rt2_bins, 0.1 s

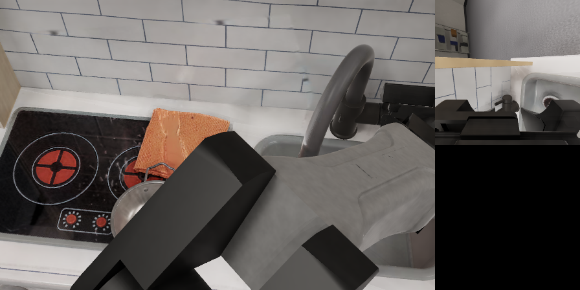R 472 -320 66, 74 -18 -65, -66 -1 -75, 61. Camera 74 -158 586, 55 5 -83, 10 -100 0

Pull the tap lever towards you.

0 129 128 124 128 128 128 47
